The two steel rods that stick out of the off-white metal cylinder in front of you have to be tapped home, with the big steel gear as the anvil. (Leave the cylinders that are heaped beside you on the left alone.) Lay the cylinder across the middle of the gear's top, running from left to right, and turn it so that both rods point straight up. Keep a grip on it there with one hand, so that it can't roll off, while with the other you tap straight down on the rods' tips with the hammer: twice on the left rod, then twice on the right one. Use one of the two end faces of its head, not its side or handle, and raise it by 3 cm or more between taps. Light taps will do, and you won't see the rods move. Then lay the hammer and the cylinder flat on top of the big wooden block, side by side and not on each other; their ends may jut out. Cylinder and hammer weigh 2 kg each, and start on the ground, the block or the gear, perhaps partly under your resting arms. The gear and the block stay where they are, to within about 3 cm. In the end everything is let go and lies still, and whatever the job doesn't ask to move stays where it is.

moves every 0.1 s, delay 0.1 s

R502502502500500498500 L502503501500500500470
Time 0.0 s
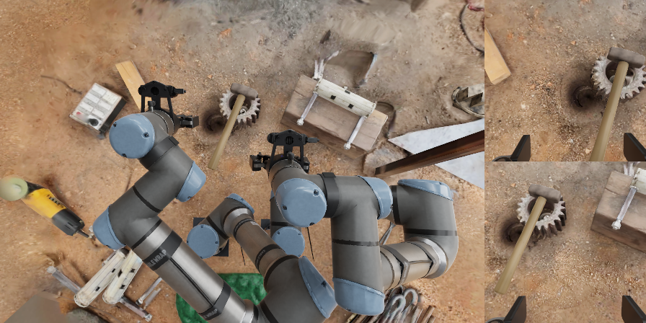C577 R521669298499588548600503497088 L448670327499588548600502499087

R505503504500499497500 L505505503499501500470
R511508509499498492500 L511512507498502501470
R517512513499497489500 L517517510497503502490
R525518520497496483500 L524526516496504502480
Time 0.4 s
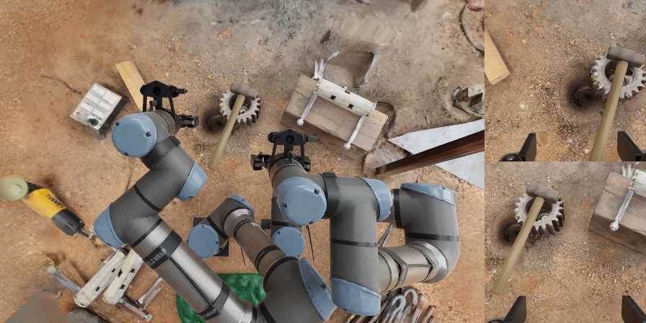C577 R522669299500588548600501498088 L449671328499588548600502499070

R532523526497494480500 L530532520495505503494
R540529533496493477500 L535539525494505503500
R545533538495491475500 L539543529493506504500
R551537542494490474500 L541548534491506504500
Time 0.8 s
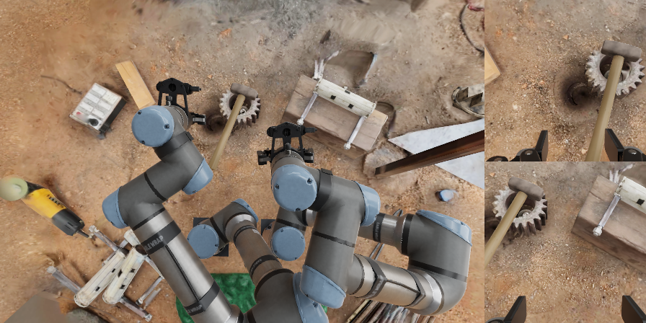C577 R530675306514588546598483503088 L457680333499590543600504494057

R555540545493489473500 L542551538490507503500
R560543549492488473500 L541554542488507502500
R562544551491487473500 L541556546488508501500
R565545554489487474500 L538558549487508500500
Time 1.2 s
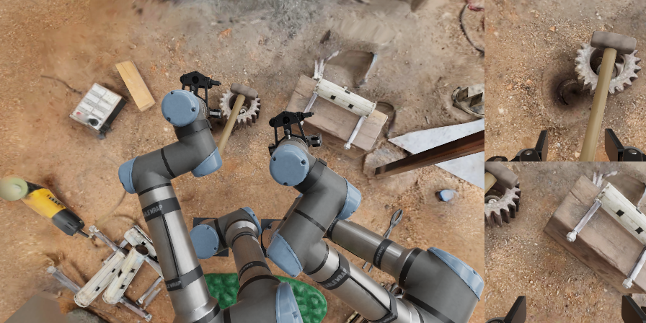C577 R541683316527586544593464512088 L465690341499593536599506489057

R567546557488487474500 L536558551487509499500
R568546559487487475500 L533559552486509497500
R569546561486488475500 L530560553486509496500
R569545561485488476500 L528560554486509495500
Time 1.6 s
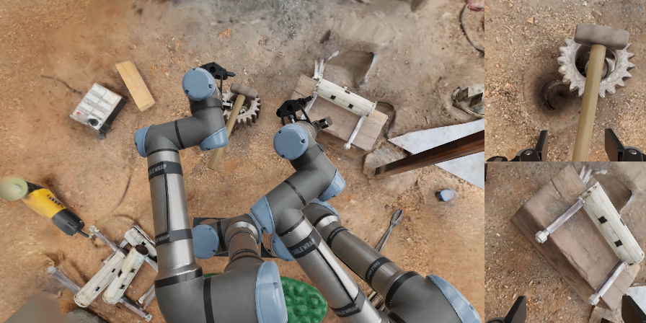C577 R556694330541582540581447526088 L474704353502597526598503481057

R570545562484488476500 L527560554486509494500
R569544563483488477500 L527560554487509494500
R569544563483488477500 L527560553487510495500
R566543565482489478500 L529560552487509496500
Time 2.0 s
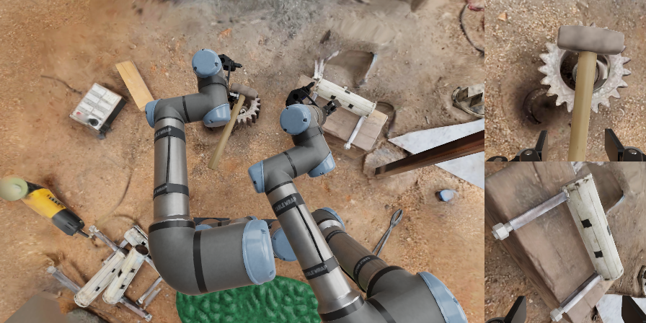C577 R574706347554577534564436543088 L481721368508599512596495473057

R564541568482490478500 L531559551488509498500
R556537565482491479500 L532554546489508500500
R549534562483493480500 L532550541490508502500
R538527551486495484500 L527540532493506503500
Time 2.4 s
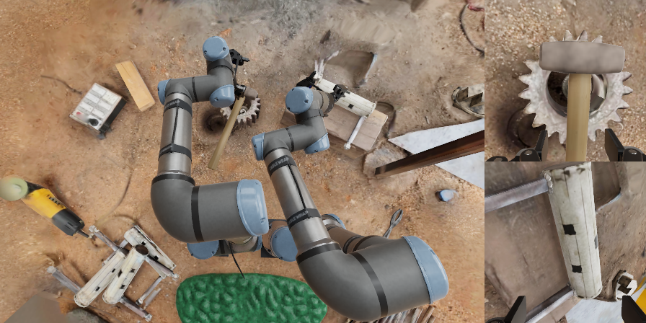C577 R587714361564571529549433556088 L487733378511599503594491468057

R528521541488496487500 L522531525494505503500
R518514527492498492500 L515520517496503502500
R511509517495499495500 L510512510498502501500
R506505509497499497500 L505506506
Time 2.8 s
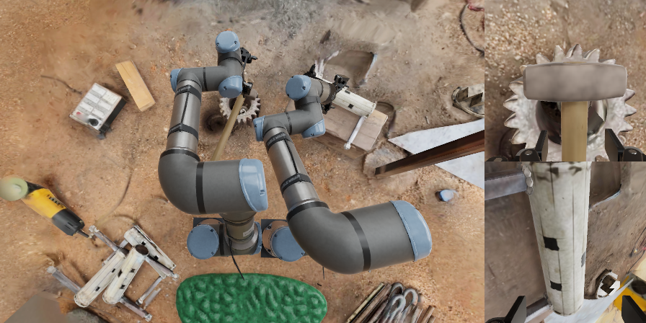C577 R595719372571566524539434564088 L493741385508600497593491464057

R503503505 L503503503
R501502502 L502501501
L501501501
hold
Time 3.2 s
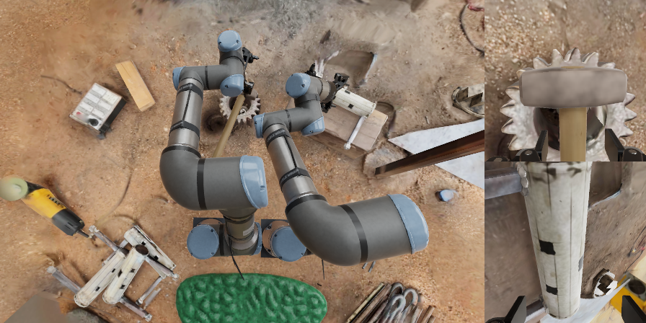C577 R596720373572565524538434565088 L493742386508600497593491463057

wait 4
R501503501 L500503500500500500490
R502506503 L500506500500500499490
R505515506 L501512499501500499490
R508523508 L501519499
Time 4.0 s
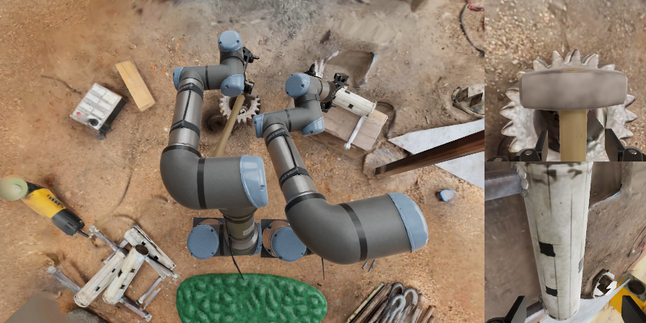C577 R596720373572565524537434566088 L494742386508600497593491463054

R511530510 L502522498
R513534511 L501524499501500499500
R514532510 L502525499
R514529509 L502525499
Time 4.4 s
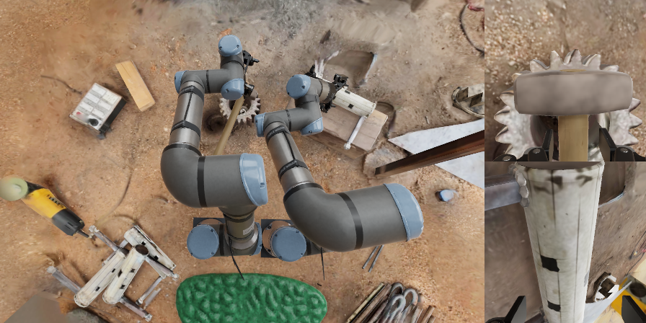C577 R599728376572565524537434565088 L494748386509600498593491463047

R515524507 L502524498
R515520506 L502523498
R515517505 L502521498
R515516504 L502519499
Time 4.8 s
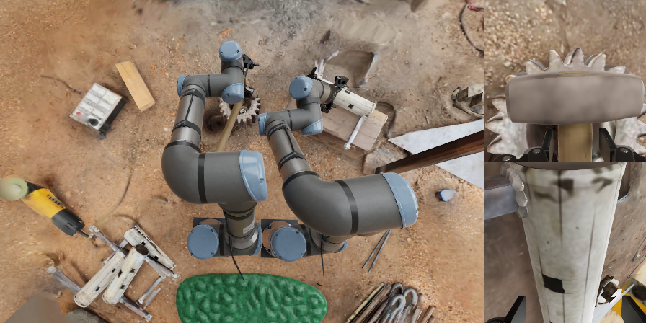C577 R602733378572565524537434565088 L494753386509600498592491463047

R515514504 L502515500
R514513504 L503512501
R512511504 L503507503
R511510503 L503504504
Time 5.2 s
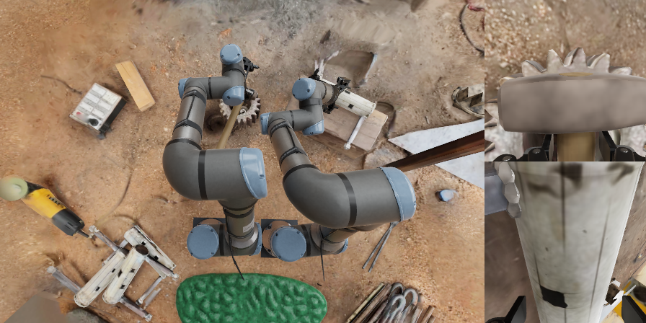C577 R605736379572565524537434566088 L495756386509600498592491463047

R508508503 L503502504
R506506502 L502500505
R504504501 L502500502
R503502501 L501500501
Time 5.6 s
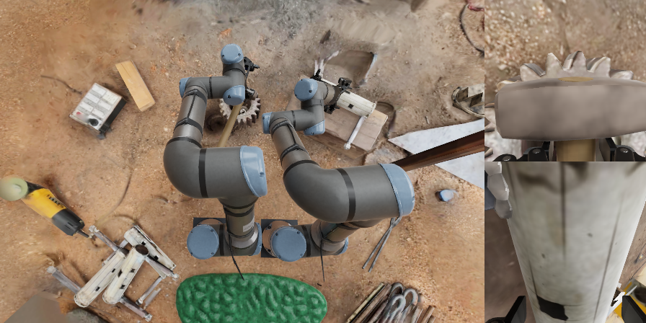C577 R607738380572565524537434566088 L495757387509600498592491463047

R502501500499500500460 L501500501500500499460
R501501500499500500460 L501500500500500499460
R500501500499500500460 L501500500500500499460
hold
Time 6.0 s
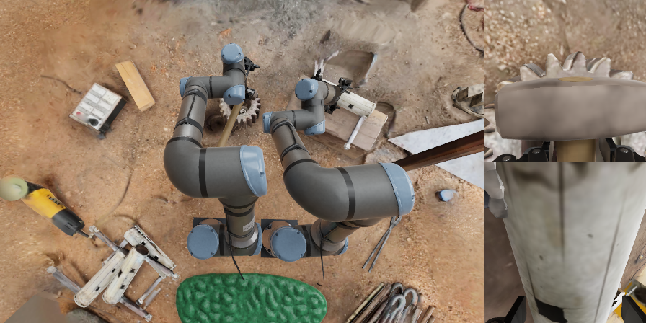C577 R608739380572565524537435566081 L495757387509600498592491463043

R500500500500501500460 L501500500500500500461
R500499500500501500460 L501500500500500500463
R500499500500500500460 L501500500500500500463
R500499500500500500460 L501500500500500500463
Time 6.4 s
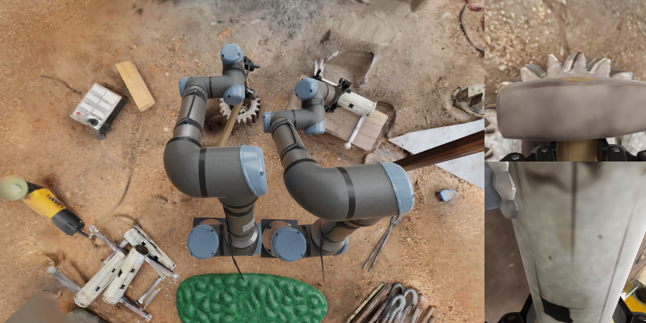C577 R608739380572565523538435566070 L495757387510600498593490463037

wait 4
R500496500 L501498500
R500494500 L501495500
R500488500 L501489500
R500481500 L501482500
R500473501 L501474500
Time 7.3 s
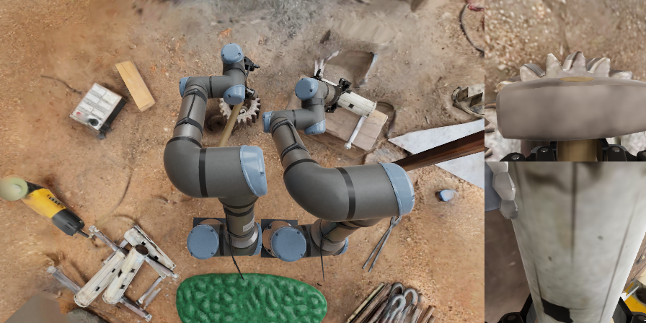C577 R608738379572566522538436567070 L495757387509600497593490463037

R500467501 L500466502
R500465501 L500464501
R500464501 L500464501
R500472501 L500472501
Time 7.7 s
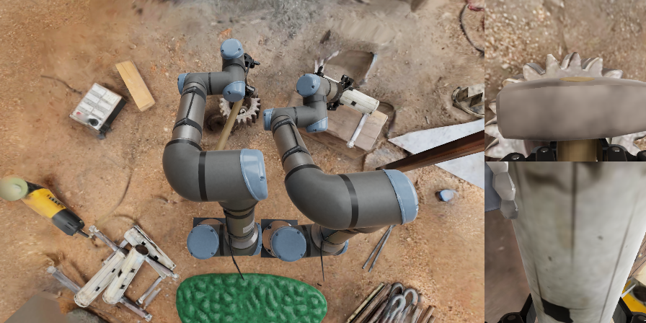C577 R608732379572566522538436567070 L496751387509600497593490463037

R500480501 L500479501
R500487501 L500486501
R500492501 L500491501
R500495501 L500493501
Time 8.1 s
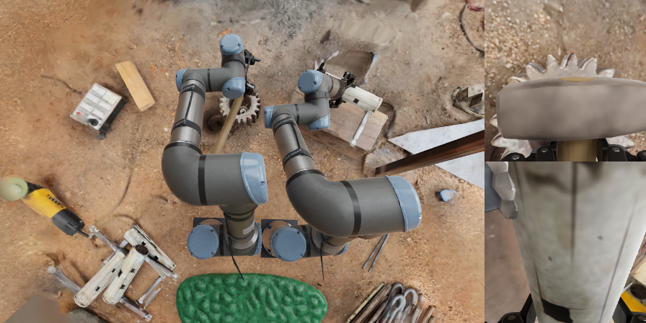C577 R608727379572566523538436567070 L496746387509600497593490463037

R500497501 L500495502
L500495502
L500497501
hold
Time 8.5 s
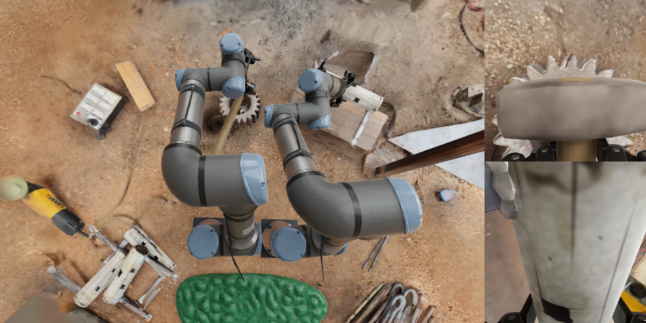C577 R608726380572566523538435566070 L496745387510600498593490463037

hold
R500502500
R500502500
R500502500
R499504498499502501490 L497498501500503499490
R498505496498504502490 L495496503501505499490
R494508492496508505490 L489488505502512498490
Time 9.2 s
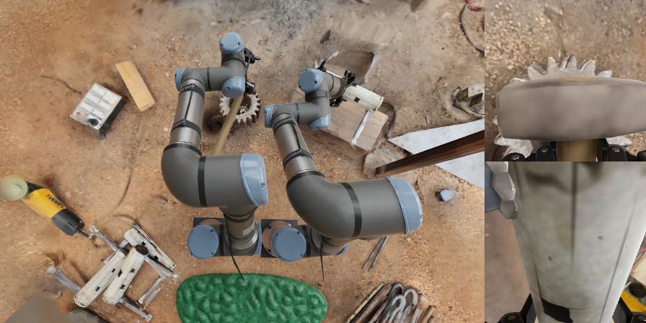C577 R608726379572566522538435566070 L495744387510599498592490462037

R490509489494512508490 L484481508503518497490
R483510484492516510490 L479472511504525497490
R477511480490520512490 L475466513505531497490
R471509478489523513490 L474462514506534499490
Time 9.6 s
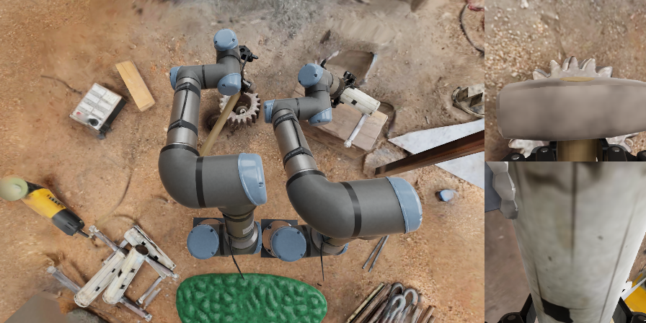C577 R605728377570570514547440565070 L492741389512599499586489450037

R466507477489526513490 L474460513507537500490
R461504477489527514490 L475459512508538501490
R457502477489528514490 L476458511509538502490
R454500478490529514490 L477458510510538503490
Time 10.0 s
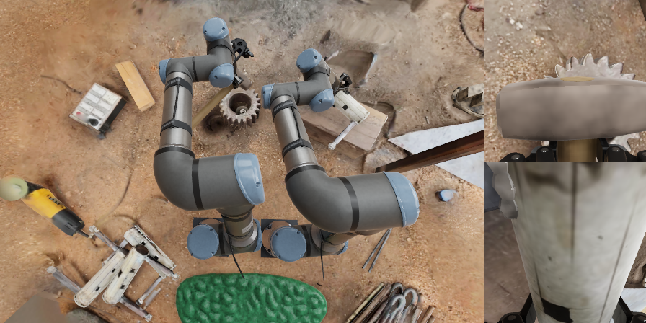C577 R598730372562578494566452558070 L486731392512599501567492427037

R451499480490530515490 L478458509511538503490
R448499482491531515490 L480458507512538503490
R446499484492532516490 L481458506513537503490
R443500487494533517490 L483457504514537503490
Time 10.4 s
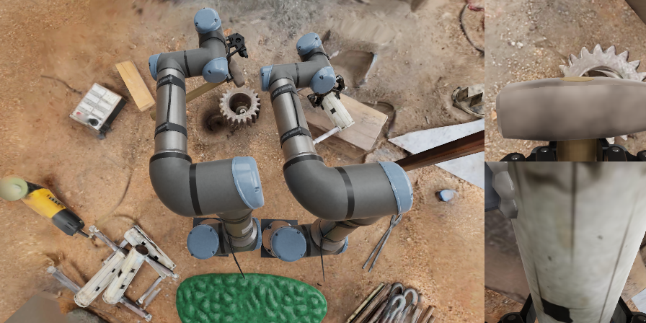C577 R586730368548584474583465543070 L481722394511599506541501409037

R441500489495534517490 L484457503516536502490
R439500492496534518490 L485457503517536501490
R438501495497534518490 L485458501518536500490
R437501498498534519490 L486459500519535499490
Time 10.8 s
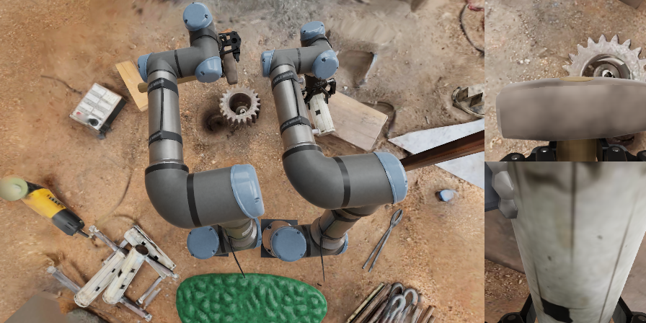C577 R571730365524588459597481516070 L476710395514598516508515401037

R436501500499535519490 L487459500519535498490
R436502503500535520490 L487460499520534496490
R436502506501535520490 L487460499520533495490
R436503509503535520490 L487460499521533493490
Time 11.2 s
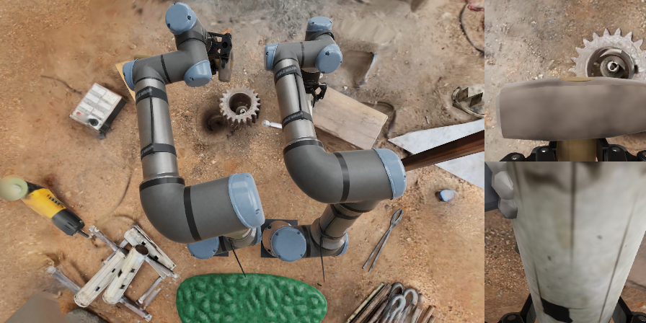C577 R558731365501590456599495491070 L473702395521595525483529406037

R436503511504535520490 L487461499521532491490
R437505513506534520490 L488461498521531489490
R438504514507534520490 L488463497521531487490
R439505516509533520490 L489463497521530484490
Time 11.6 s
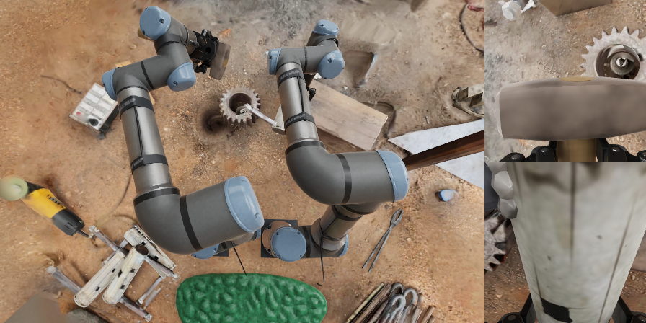C577 R543733368474589463592511463070 L470692395535588533462546420037

R441506517510533519490 L489464498521529483490
R443507518511532519490 L490464499521527481490
R444508519512531518490 L490465499521526480490
R446508518513529517490 L491469500520524478490
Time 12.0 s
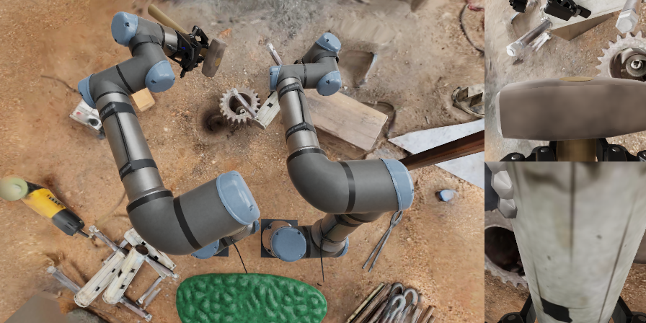C577 R529736373453586481576528441070 L467684394555576536452564440037

R448508518514528516490 L492471500519522478490
R452507516515526514490 L494474501517519478490
R454506515515525513490 L495476501516517478490
R457505514515523512490 L497479501515515478490
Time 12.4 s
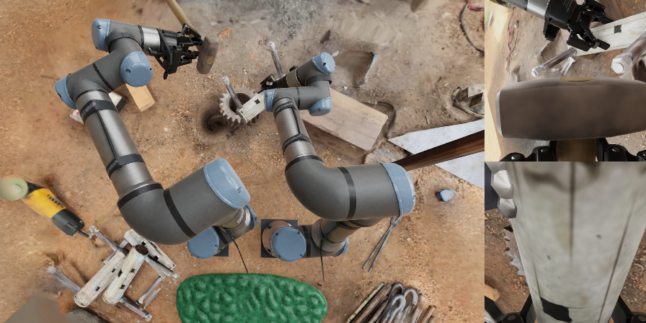C577 R517739378441581503556544429070 L466677393574559533455580460037

R458504513516522512490 L498481501515514478490
R459503511516522511490 L500483502514512478490
R460504510517521510490 L501485502514511478490
R461504509517521510490 L503487503514510478490
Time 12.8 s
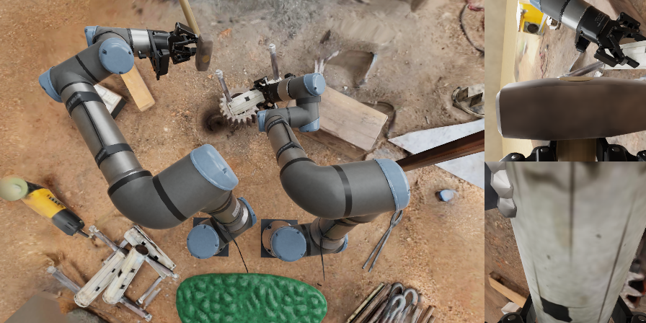C577 R507741381437574526537557427070 L465673393587540529466591476037

R461502509518521510490 L504489503513510479490
R463503508518520509490 L505494503513508480490
R465504506517518509490 L505498503512507481490
R471508504514515508490 L505506502509506484490
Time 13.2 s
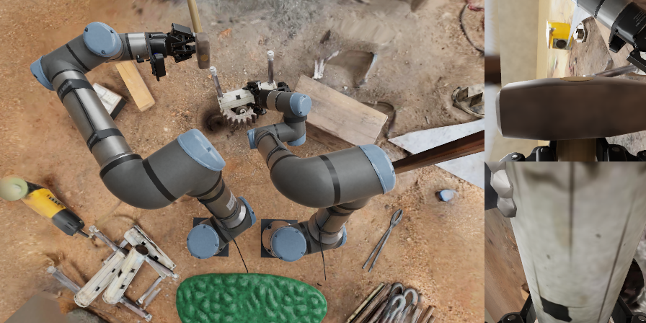C577 R498742384439564547520570432070 L466670393595522524480598490037

R477513503512512507490 L504513502507504487490
R484517501508508505490 L503519501505503491490
R490520500505505503490 L503524501503502494490
R494517500503502502490 L502523501501501497490
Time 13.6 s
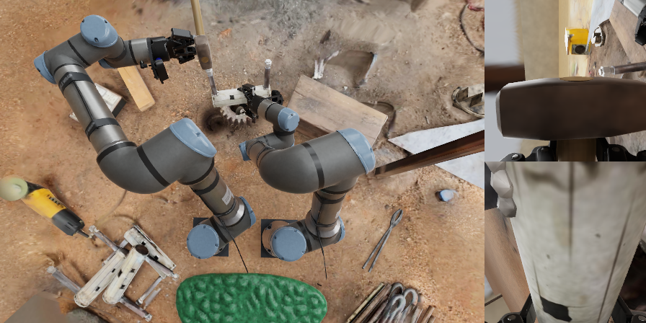C577 R492745385442555560509578438070 L467672394597509522491600498037

R496514499 L502520500
R498509499 L502515500
R498506499 L502510500
R499503499 L501506500
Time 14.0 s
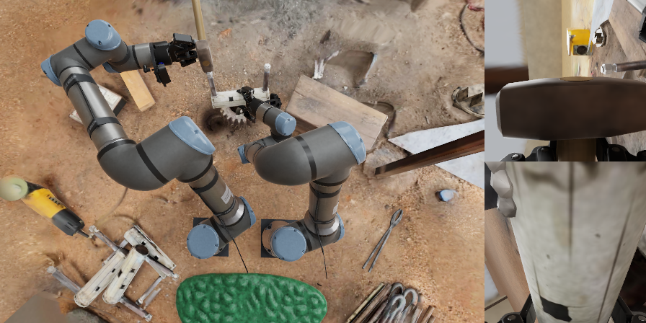C577 R491748385442553562507579439070 L467677394597508521493600499037

R499502499 L501504500
L501503500
L501502500
hold
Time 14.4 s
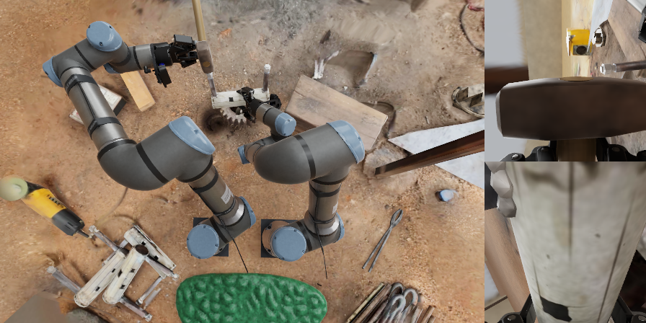C577 R491749385442553562507579439070 L467678394597507521493600499037

hold
hold
hold
hold
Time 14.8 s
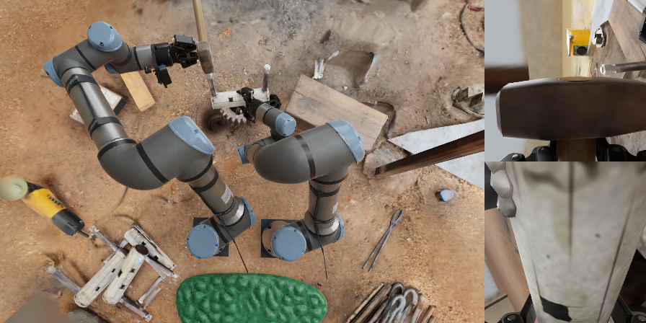C577 R491749385442553562507579439070 L467678394597507521493600498037

hold
R500500500
R500502500
R500504500
R500505500
R500506500
R500506500
R500507500
R500507500
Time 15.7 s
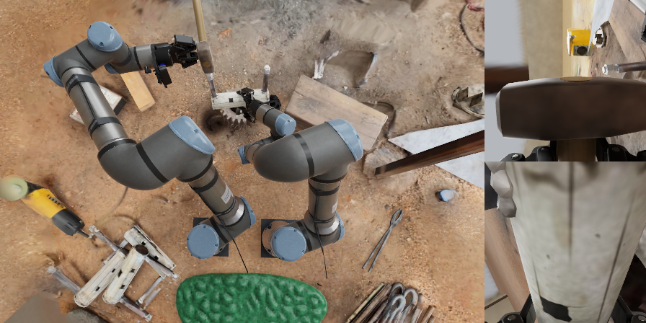C577 R491751385442553562507579439070 L467678394597507521493600498037

R499507500
R499507500
R499508500
R499508500
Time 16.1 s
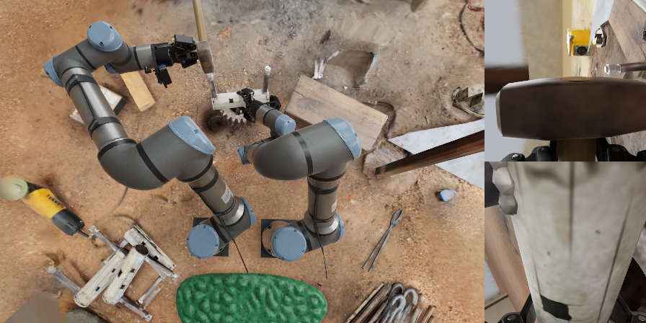C577 R491751385442552562507580440070 L467678394597507521493600498037

R500508500
R500508500
R500508499
R500507499
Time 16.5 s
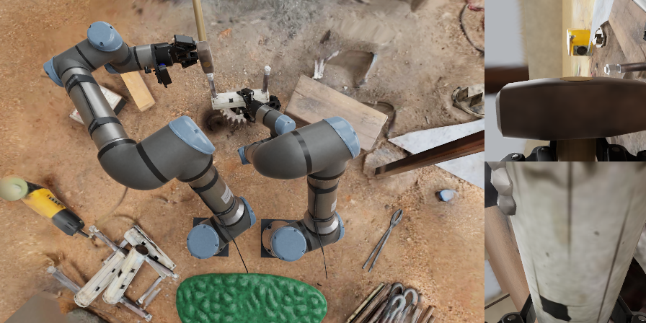C577 R491751385441551563507580441070 L467678394597507521493600498037

R500507499
R500507499
R500507499
R500506499
R500506499
R500506499
R500506499
R500505499
R500505499 L500503501
R500505498 L500507501
R500505498 L500511502
R500504498 L500514502499501501490
R500504498 L500517502
R500504498 L500518502
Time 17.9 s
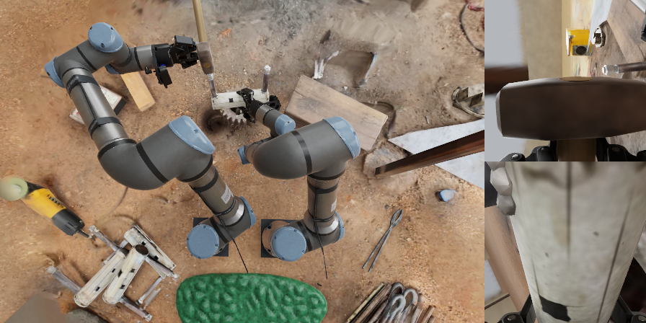C577 R491751385442552563507580440070 L467680394597508521493600498037

R500504498 L500518502
R500504498 L501518501
R500504498 L501518501
R500504498 L501518500
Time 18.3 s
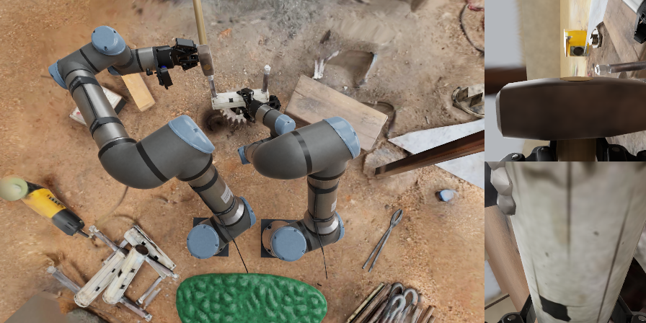C577 R491751386442552563507580440070 L467684395598508521492600498037

R500504498 L501517500
R500504498 L501515500
R500504498 L501513500
R500504498 L501512500
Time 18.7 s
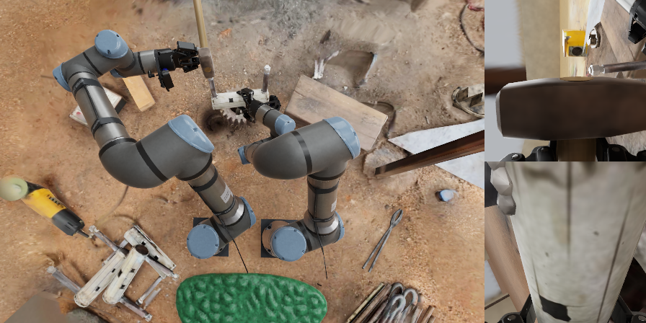C577 R491751386442552563507580440070 L467687395598508521492600498037

R500504498 L501512500
R500504498 L500500500
R500504499 L500500500500500500490
R500504499 L500498500
